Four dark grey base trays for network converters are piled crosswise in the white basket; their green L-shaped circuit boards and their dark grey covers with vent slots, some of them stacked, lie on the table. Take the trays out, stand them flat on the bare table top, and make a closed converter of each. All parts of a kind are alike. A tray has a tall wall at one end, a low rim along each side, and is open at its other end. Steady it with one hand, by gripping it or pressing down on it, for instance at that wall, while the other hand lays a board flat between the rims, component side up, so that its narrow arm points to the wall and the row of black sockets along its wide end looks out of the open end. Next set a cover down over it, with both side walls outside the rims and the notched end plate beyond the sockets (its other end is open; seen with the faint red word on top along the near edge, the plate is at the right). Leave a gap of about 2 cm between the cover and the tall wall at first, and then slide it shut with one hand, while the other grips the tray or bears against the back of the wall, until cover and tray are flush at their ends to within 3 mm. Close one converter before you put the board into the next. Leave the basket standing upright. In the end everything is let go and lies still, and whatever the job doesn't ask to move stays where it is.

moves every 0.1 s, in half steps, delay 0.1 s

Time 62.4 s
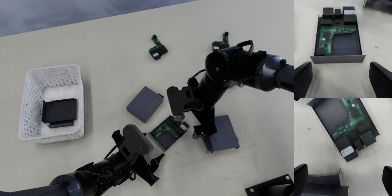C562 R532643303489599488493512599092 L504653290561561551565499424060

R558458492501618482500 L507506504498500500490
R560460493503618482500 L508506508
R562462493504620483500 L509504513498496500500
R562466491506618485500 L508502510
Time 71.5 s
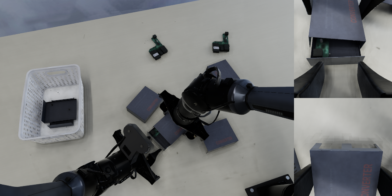C562 R520653309490599513567516427074 L505654291561561551565498424040

R501504504483502487490
R501504504483502487490
R501506502485502488490
R501504502488502491490
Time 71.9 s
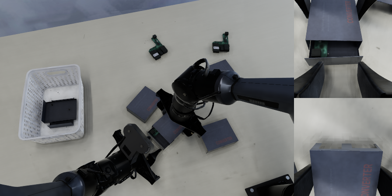C562 R520654309497600505567506426074 L505654291561561551565498424040

R502502500489502493490
R501502496493502496490
R502504492
R502502492
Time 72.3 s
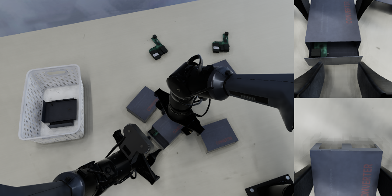C562 R520655309500600502567501426074 L505654291561561551565498424040

R502502492
R502502492
R502502492
R502502492
R502502492
R504502493
R503502495
R503502497
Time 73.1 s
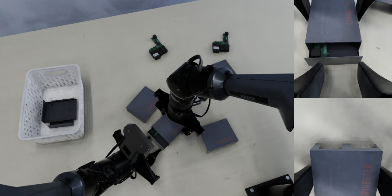C562 R520655309500600501567501426074 L505654291561561551565498424040

R503502497
R503502497
R503502497
R503500497
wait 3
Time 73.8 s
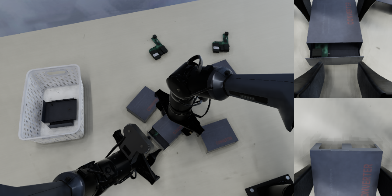C562 R520655309501600501567500426074 L505654291561561551565498424040

hold
R506500500499500498490
R511500499497498497490 L500502502
R505496503498498500490 L503500511502502500500
R499492510498496501490 L508496518504502499500
R493494504497496503490 L512498518504502501500
R487494501499494504490 L513500512
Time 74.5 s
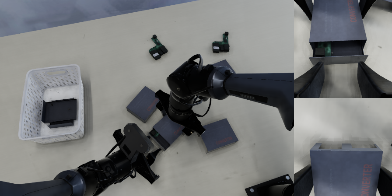C562 R520655308501600499568498427074 L505655291561561550564498424040

R484496498499496504490 L510500511500500500500
R483496496499500504490 L508500510500496500500
R481496493 L510496511
R481496493 L512492511501498496500
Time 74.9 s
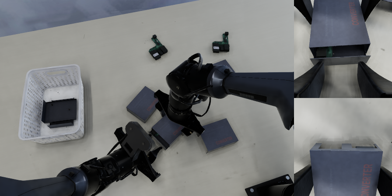C562 R519654307500600497568498427074 L506655293561561551565499424040

R481496493 L510492509
R483496494501500504490 L508494508
R485496496 L509494506
R485498496 L511494507
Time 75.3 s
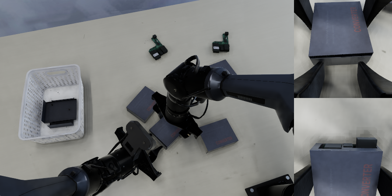C562 R518654306500600497568498427074 L506655293561561551565499424040

R485498496 L511494507
R485498496 L511494507
R485498496 L511492507
R486498497 L511490507
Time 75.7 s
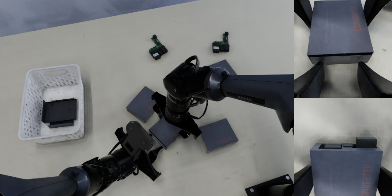C562 R518654306500600497568498426074 L506656293560561551565499424040

R486496497501498504514 L509482504503500495500
R486496497499498504514 L508476502505500495500
R489496501499498504510 L500474498503500497500
R498496510501500502500 L493474494
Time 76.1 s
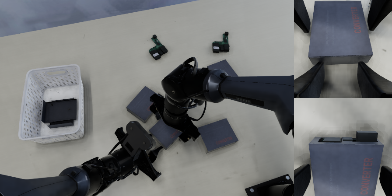C562 R516654304499600496568498427086 L506655293561561551565499424040

R500488515505498503500 L490476491
R499480518507498506500 L486478490
R499480518505498505500 L491482494
R500482516505500503500 L495486497
